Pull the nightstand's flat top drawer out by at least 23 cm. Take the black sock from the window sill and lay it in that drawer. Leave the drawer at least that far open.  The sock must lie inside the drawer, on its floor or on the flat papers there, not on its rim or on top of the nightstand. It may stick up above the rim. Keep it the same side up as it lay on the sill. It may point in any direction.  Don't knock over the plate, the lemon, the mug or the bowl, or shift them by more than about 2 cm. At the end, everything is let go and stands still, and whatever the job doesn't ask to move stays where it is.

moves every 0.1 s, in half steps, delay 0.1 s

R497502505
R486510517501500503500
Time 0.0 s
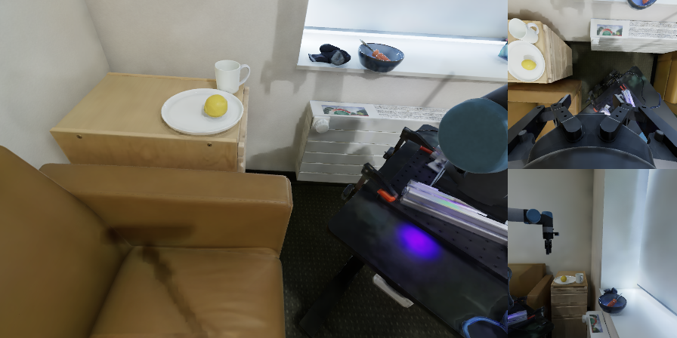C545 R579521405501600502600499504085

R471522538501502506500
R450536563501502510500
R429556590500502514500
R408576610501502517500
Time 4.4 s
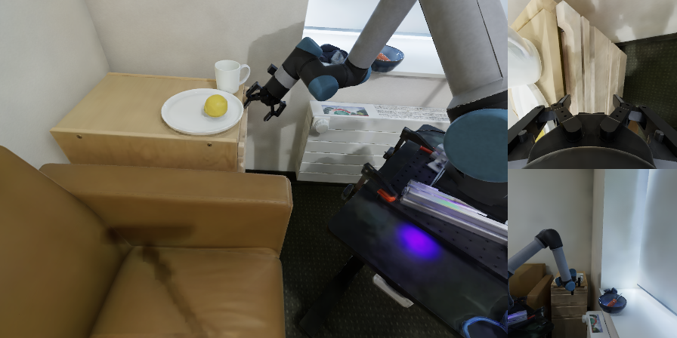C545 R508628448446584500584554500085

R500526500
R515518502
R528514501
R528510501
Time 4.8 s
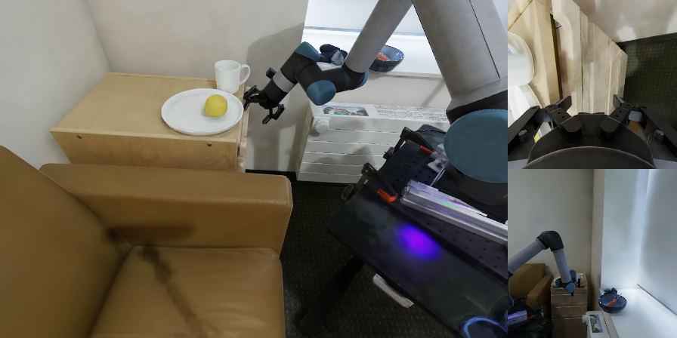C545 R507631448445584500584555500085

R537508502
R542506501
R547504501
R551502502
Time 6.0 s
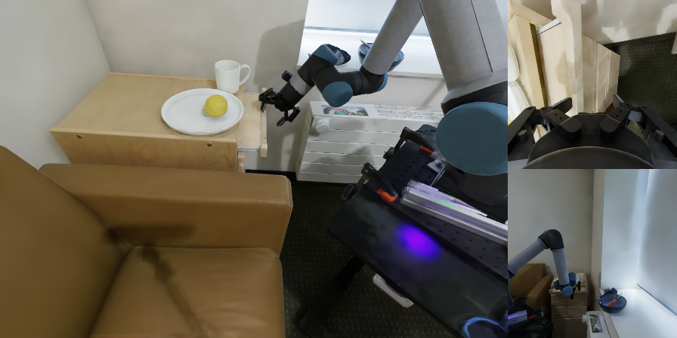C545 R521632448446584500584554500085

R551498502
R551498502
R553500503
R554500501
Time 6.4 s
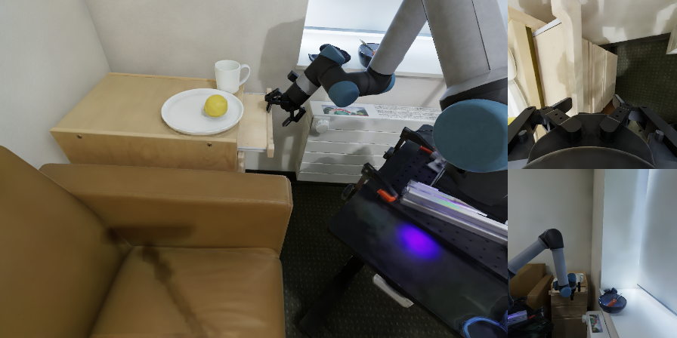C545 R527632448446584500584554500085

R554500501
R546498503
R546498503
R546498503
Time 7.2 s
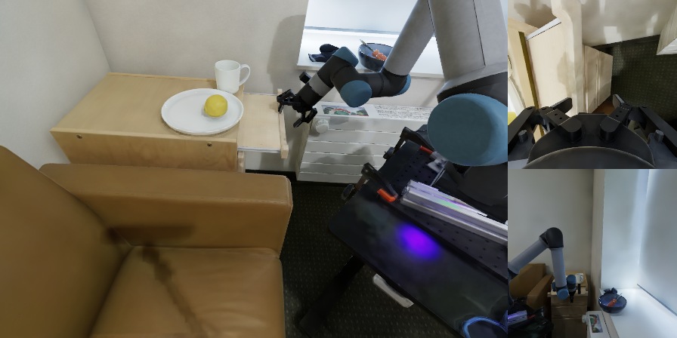C545 R538633447446584500584554500085

R556498502
R556498502
R546498503
R546498503
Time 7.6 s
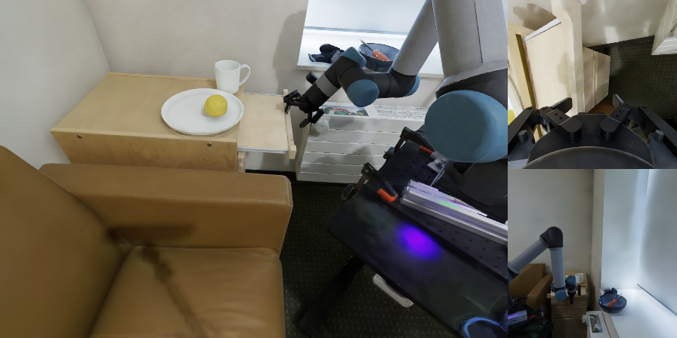C545 R544633447446584500584554500085

R546498503
R548498502
R553498503
R553498503
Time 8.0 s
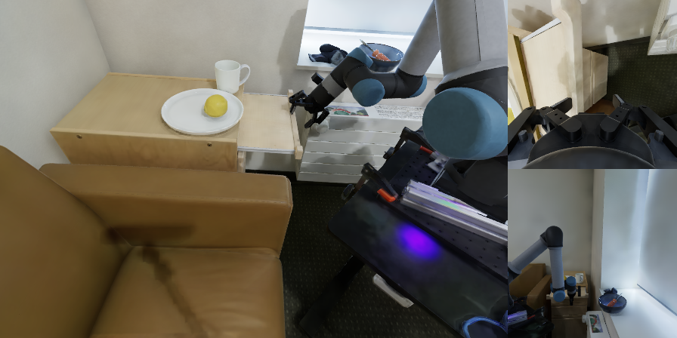C545 R549633447446584500584554500085

R554498504
R554498504
R554498504
R546498503
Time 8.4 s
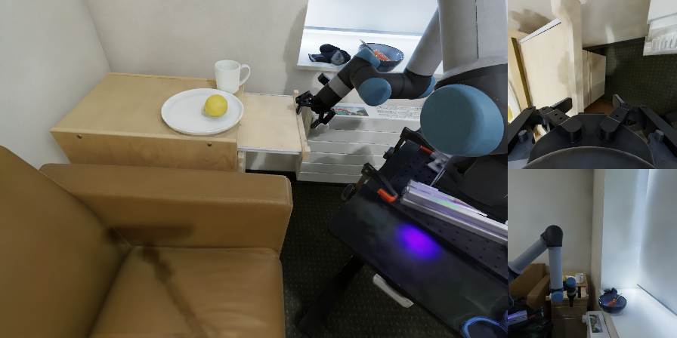C545 R554633447446584500584554500085

R546498503
R547498501
R550498503
R553498503
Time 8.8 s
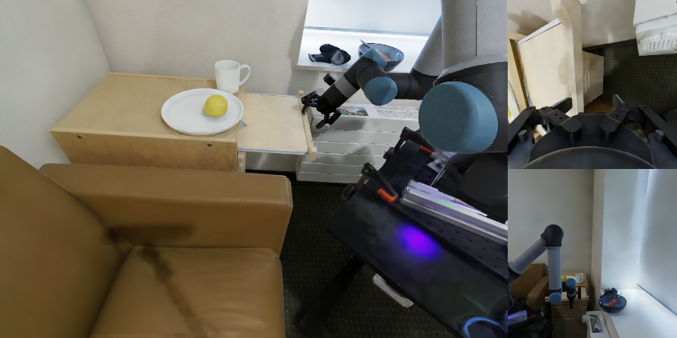C545 R559633447446584500584554500085

R553498503
R556498502
R556498502
R556498502
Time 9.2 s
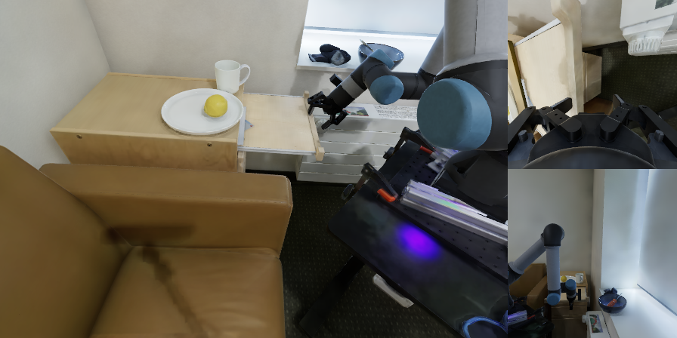C545 R565633447446584500584554500085

R546498503
R546496503
R546494503
R537494502
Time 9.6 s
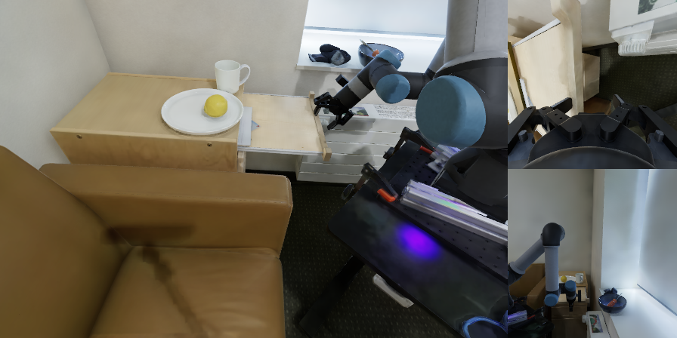C545 R571633447445584500584555500085

R534484503
R531476503
R526466504500498496500
R520458506500496493500
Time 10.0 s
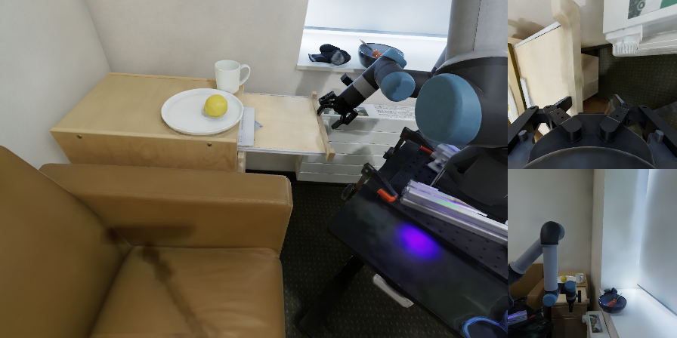C545 R575631447446584500584554500085

R514464504500496493500
R513462506500488481500
R510460506499478471500
R510456506499470461500
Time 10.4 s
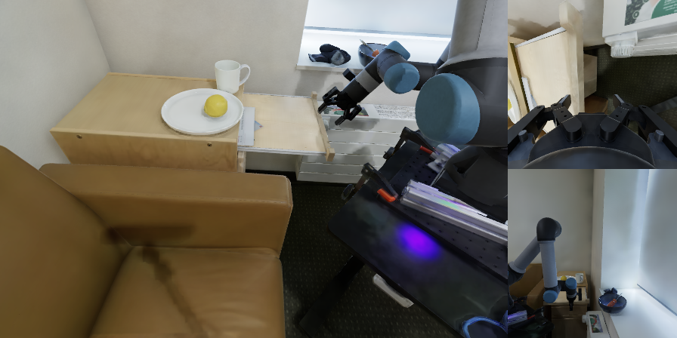C545 R577627448449586498586551502085

R511452509499464454500
R507462507498470463500
R509460508499470461500
R509458508498468458500
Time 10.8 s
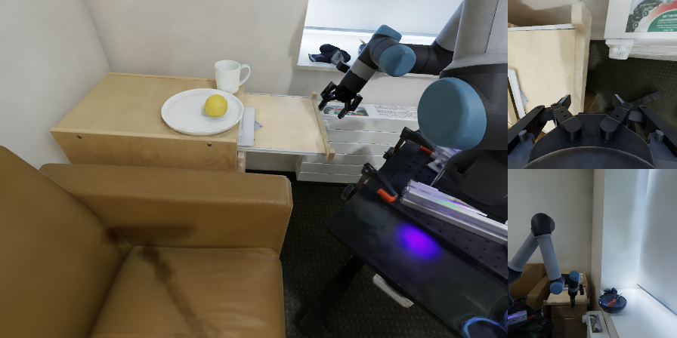C545 R578623448464593491592537512085

R509454508497464456500
R511450509498462451500
R506458509499470461500
R508456510499470461500
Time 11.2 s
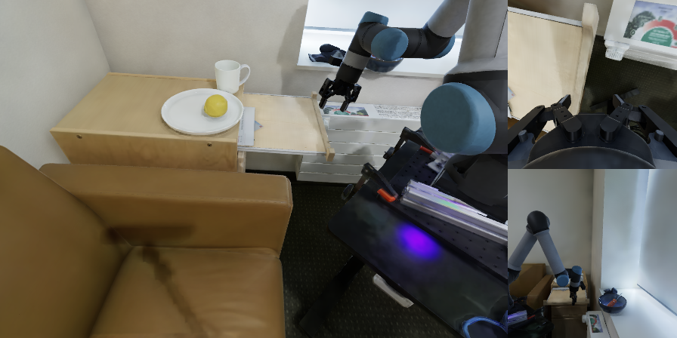C545 R579618449483598486595520525085

R508456510500468460500
R508452510500472467500
R508448510500478474500
R506458509501486484500
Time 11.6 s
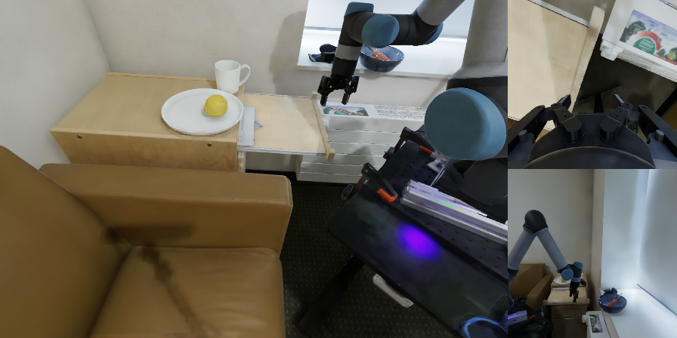C545 R580614449499599484593507535085

R504456509501492491500
R504456509500496496500
R502464508
R503474507
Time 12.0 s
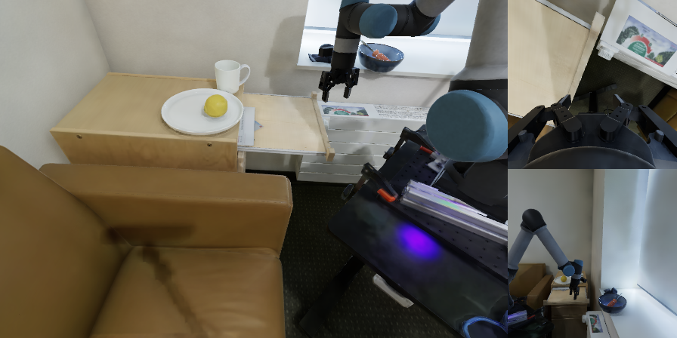C545 R580609450506598484591501540085

R501482506
R501488506
R501492506
R501494506
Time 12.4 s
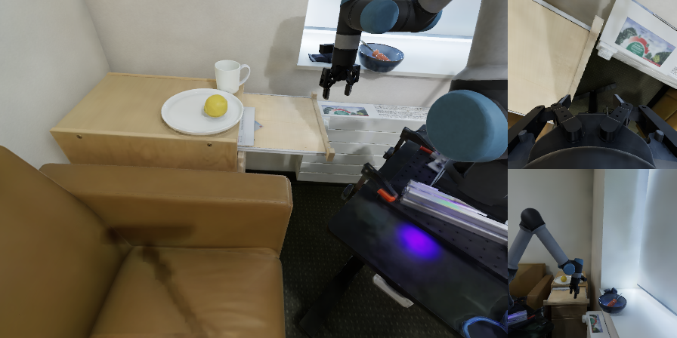C545 R580607450507598483591501541085

R501494503
R501496503
hold
hold
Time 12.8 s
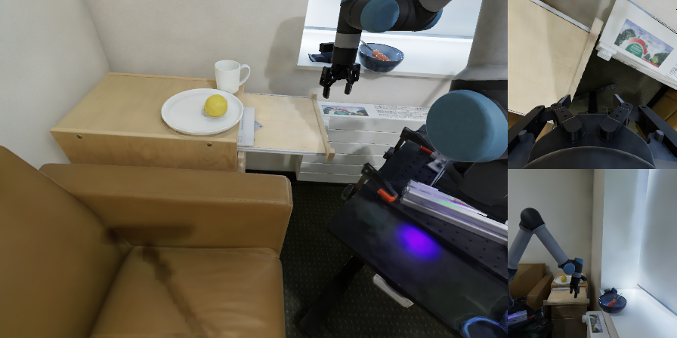C545 R581606451507598484591500541085

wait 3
R501498510
R503490540
R506478584
R509464634
R516446679
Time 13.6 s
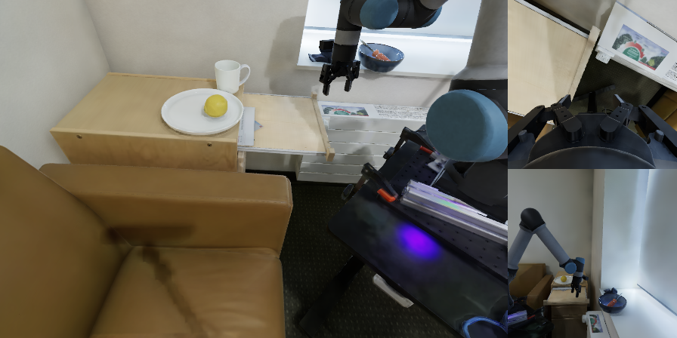C545 R581605454507599484591500541085

R527430714
R537416735
R547404742
R542426683
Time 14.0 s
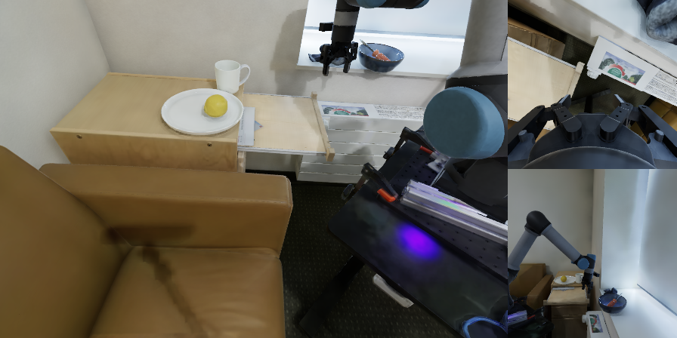C545 R583596480507599485591500541085

R548422673
R551422658
R555422649
R554428632
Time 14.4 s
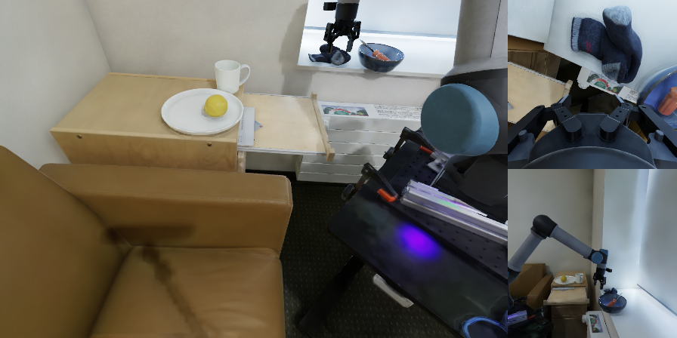C545 R588587500507599485591500541085

R544444599
R530466564
R520482536
R510496518
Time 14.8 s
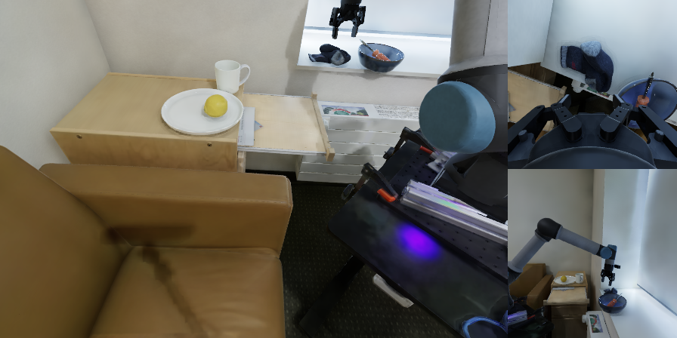C545 R594578516507599485591500541085

R506502509
R503506502
R502508501
R503508499
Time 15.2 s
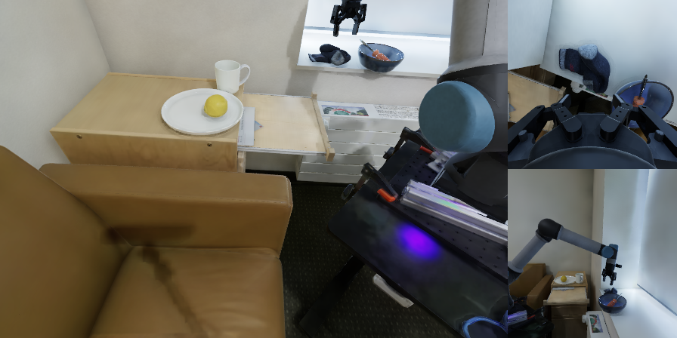C545 R595577517507599485591500541085

R501506498
hold
hold
hold
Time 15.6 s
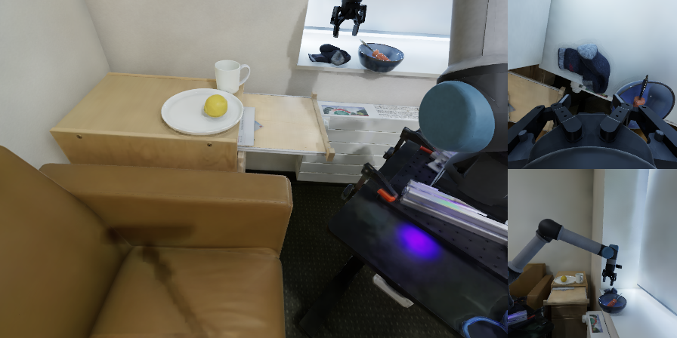C545 R595578517507598484591500541085

hold
R500512500502500501500
R502524501504500500500
R502534504506500502500
R502542504508500503500
R504546505507498504500
R502536504505498503500
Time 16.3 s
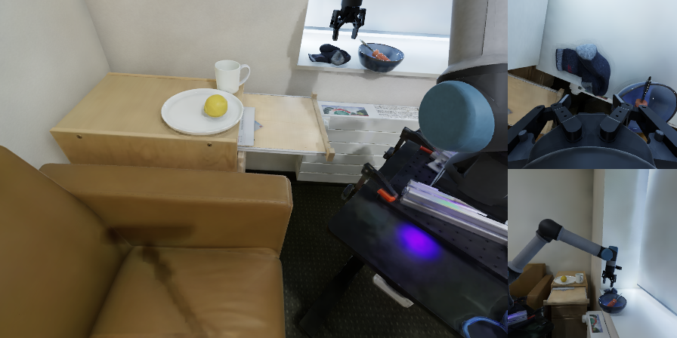C545 R595581518506599486591500541085

R502538504505498503500
R502538504505498503500
R501542506507498504500
R501546506508498503500
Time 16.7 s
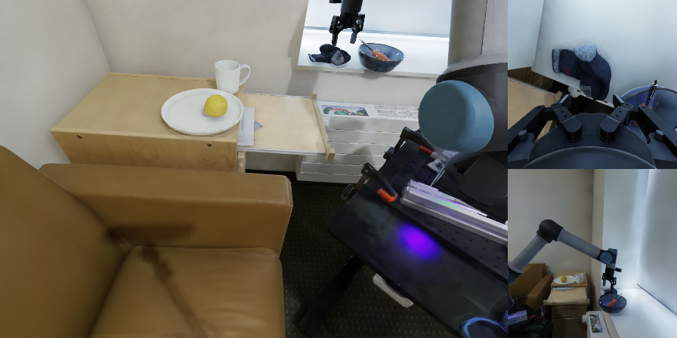C545 R596586518505599488591500542085

R503548507508498503500
R502538504506500502500
R501538503
R502540501
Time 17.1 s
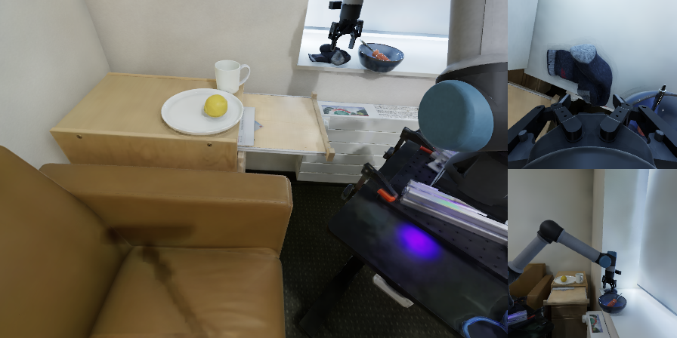C545 R596591519504600491591500542085

R500544500
R500546500
R500546500
R500544500
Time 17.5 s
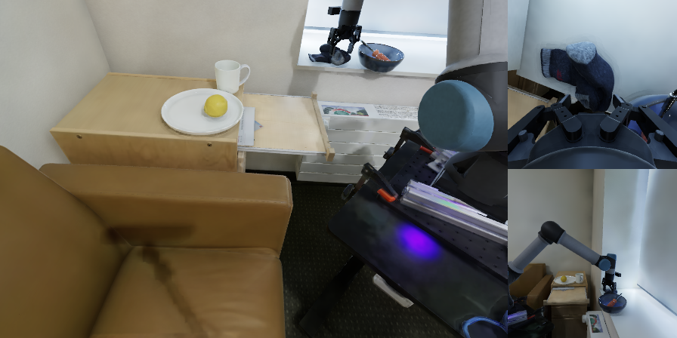C545 R596596519504600492591499542085

R500542500
R500534500
R497528501
R497518501499500502475
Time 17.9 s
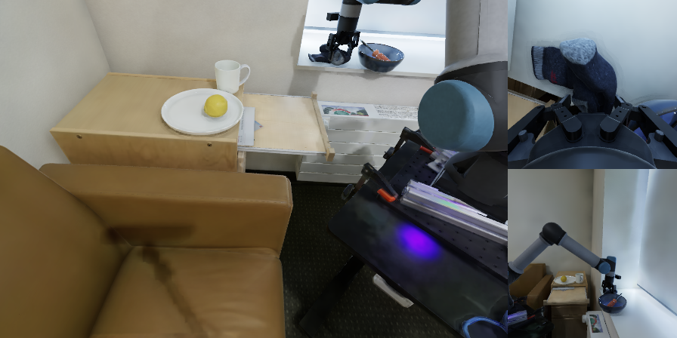C545 R596600519504600492591499542085

R497512501499500502475
R498506499499500502475
hold
R499500502500500500481
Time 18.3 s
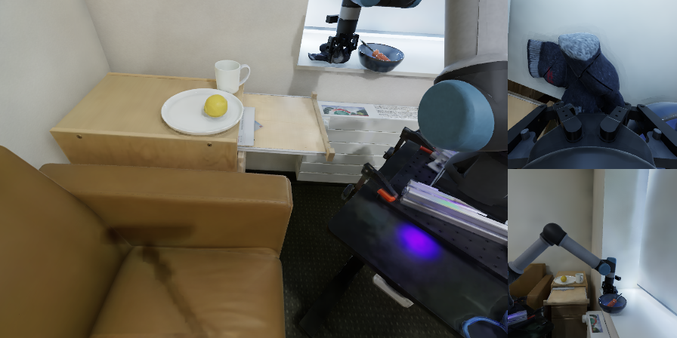C545 R596603519504600492591500542079

R499500502500500500482
R499500502500500500483
R500500500500500500487
R500500500500500500493
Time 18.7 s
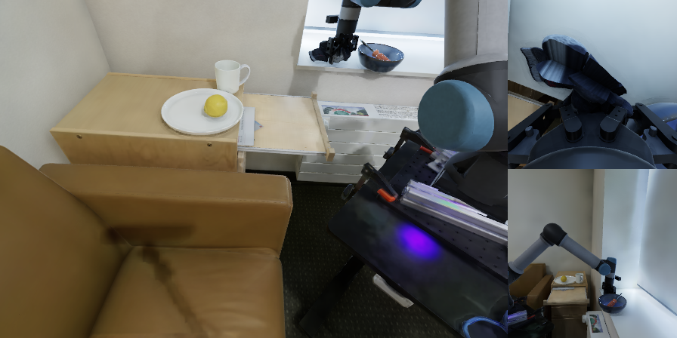C545 R596603519504600492591500542067

hold
hold
hold
hold
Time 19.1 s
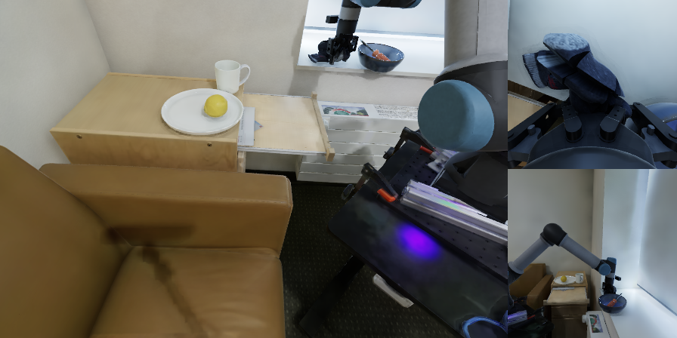C545 R596603519504600492591500542060

hold
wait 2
R499488497
R500476496
R500466488
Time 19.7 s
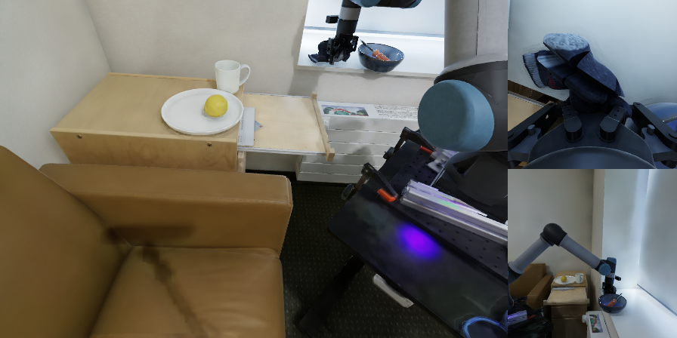C545 R596603519504600492591500542060

R499458483
R500464486
R501470477
R501476469
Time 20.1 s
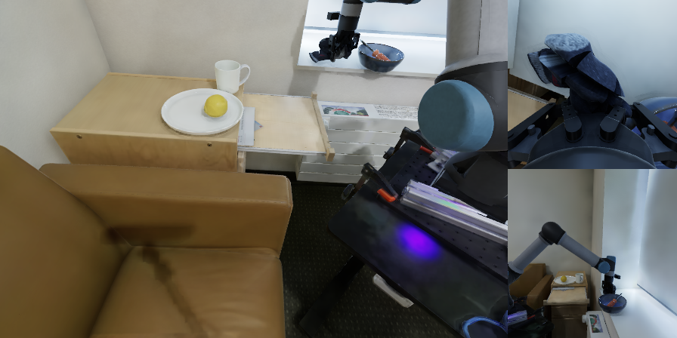C545 R596599517504600491591500542060

R499478461
R498478458
R499480457
R498480458
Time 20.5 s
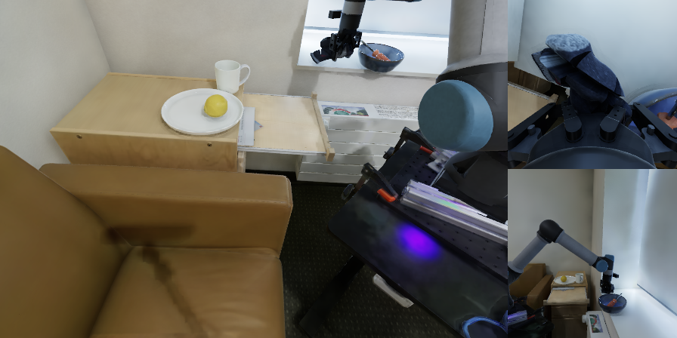C545 R596597513504600491591500542060

R499482461
R497482465
R497484467
R495484471
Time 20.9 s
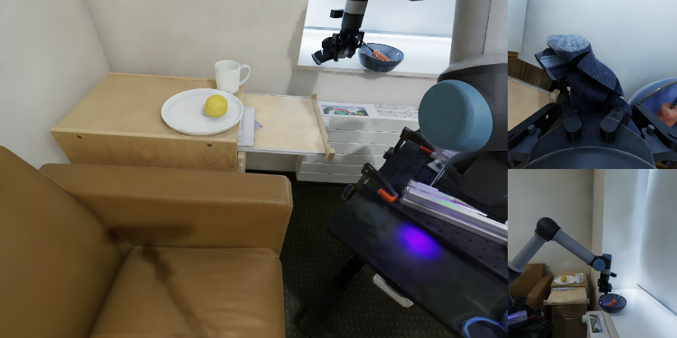C545 R596595509504600491591500542060

R496486473
R496486476
R495488478
R496488481
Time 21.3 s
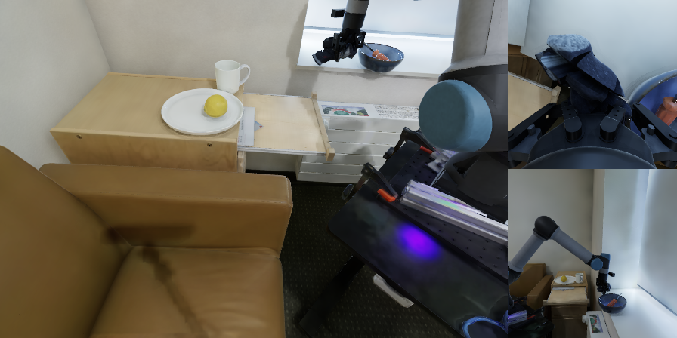C545 R596594505504600491591500542060

R497488482
R496488483
R495490485
R497490486
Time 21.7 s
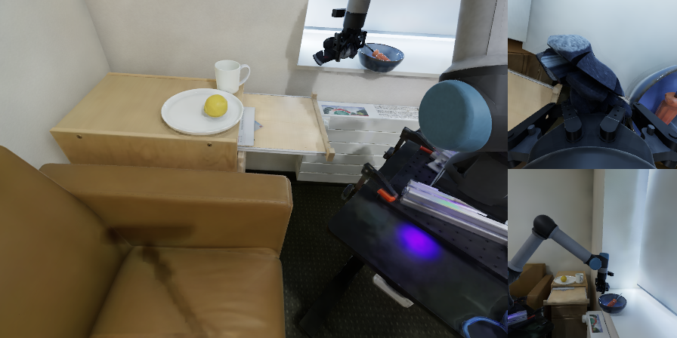C545 R596594503504600491591500542060

R496492488
R498492489
R496492491
R496492491
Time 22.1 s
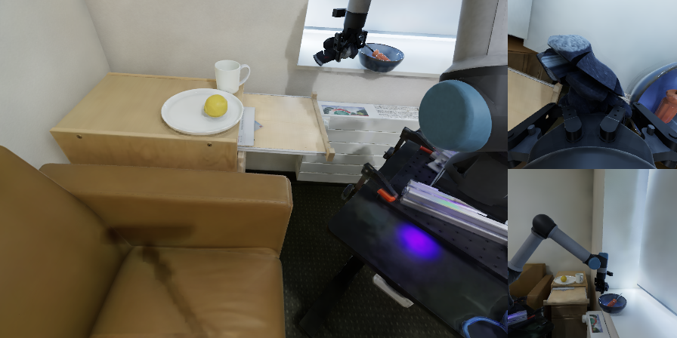C545 R596593502504600491591500542060

R496492491
R496492491
R496492491
R495492492
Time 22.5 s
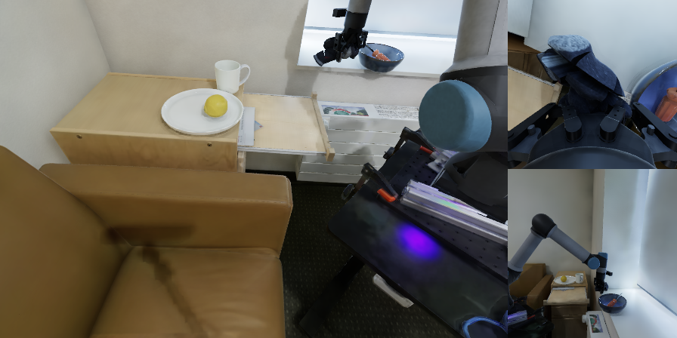C545 R596593501504600491591500542060

R495492492
R495492492
R496492491
R495492492
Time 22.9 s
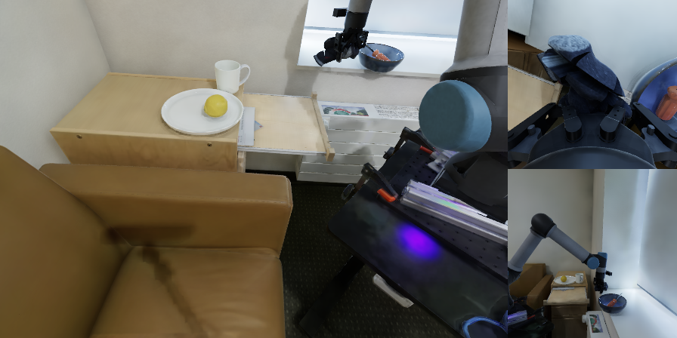C545 R596592500504600491591500542060

R497494493
R496494495
R497494498
R497494498
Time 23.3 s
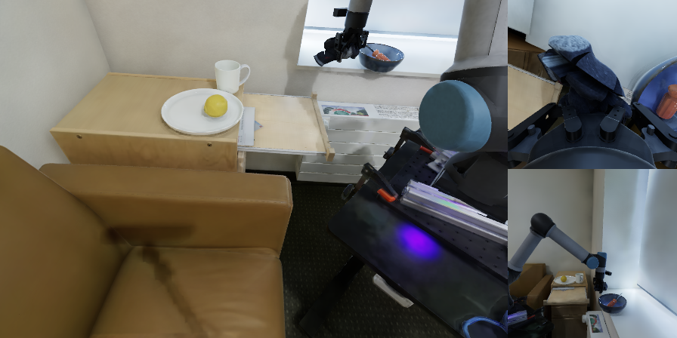C545 R596592499504600491591500542060

R496494500
R496496500
R498496499
hold
hold
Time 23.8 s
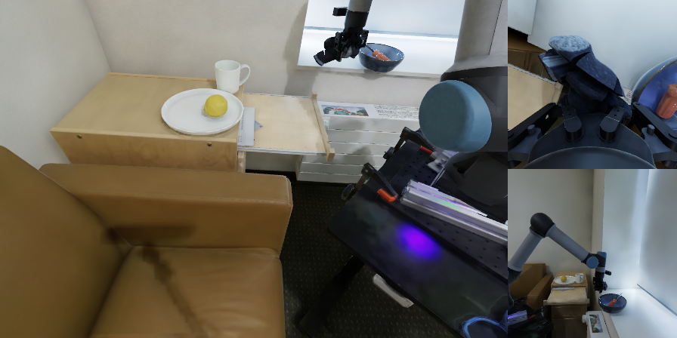C545 R596592499504600492591500542060

hold
hold
hold
R494502498
R479504492502504501500
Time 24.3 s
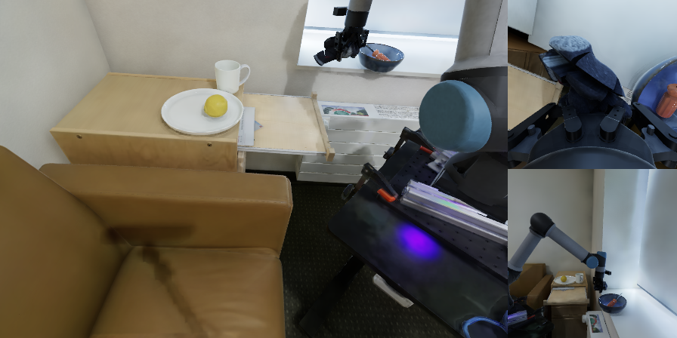C545 R596591499504600492591500542060

R455508481502512501500
R428514468503520499500
R400518453503528499500
R372520437503536499500
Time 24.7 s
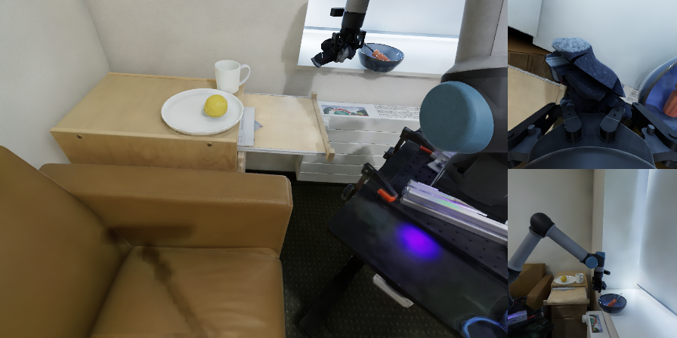C545 R591592497503600492592500538060

R352524420502542501500
R336526404502548501500
R326528389502552501500
R322530374502554501500
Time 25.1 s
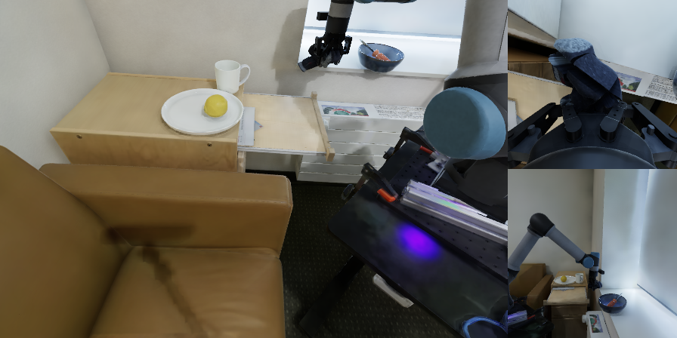C545 R574595488502600493597500522060

R324530364500556500500
R329530355500556500500
R338528352499556502500
R351526350497554501500
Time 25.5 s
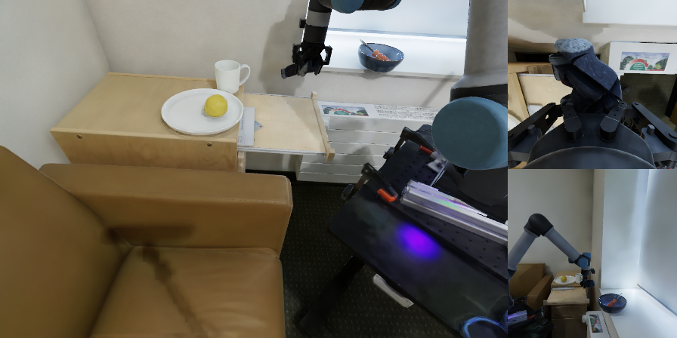C545 R553599473500600493600500499060

R367524356497550501500
R385522365497546501500
R406518380497538501500
R426514400498532499500
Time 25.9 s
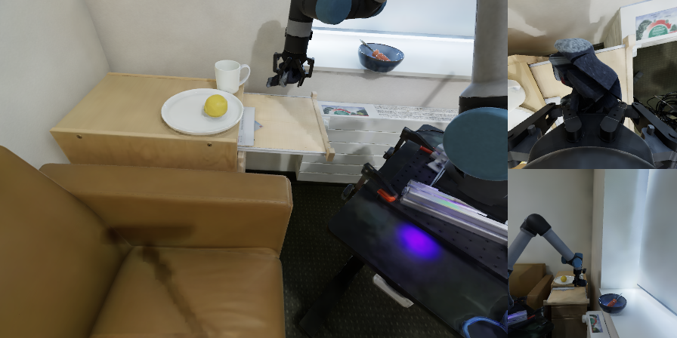C545 R536602455498600492598500478060

R447510426498522499500
R466506452500514500500
R481504474500508500500
R490502486
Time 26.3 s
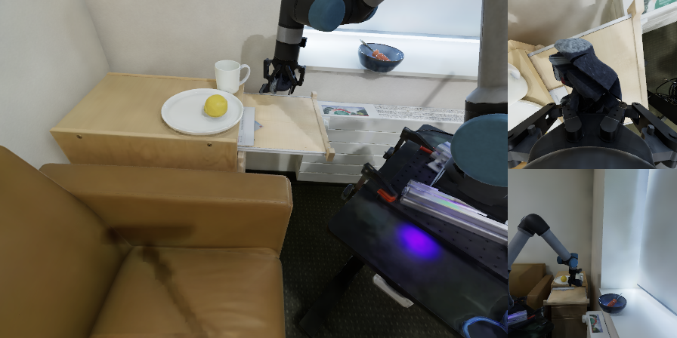C545 R529603446497600492595500468060

R494502494
hold
hold
hold
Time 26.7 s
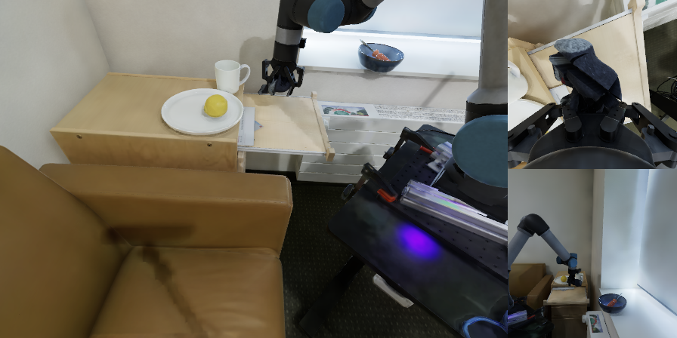C545 R528603444497600492594500467060

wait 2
R506510494
R510518488
R516526482
R520534477
R521538475
